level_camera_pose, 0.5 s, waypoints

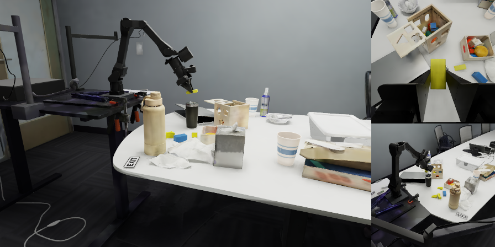R 33 211 1343, 53 84 -7, -15 2 -99, 26. Camera 421, 0 29 96, 100 0 0
R508553586553584493485502401026

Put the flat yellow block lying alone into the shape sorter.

R548553581565576498496500400015
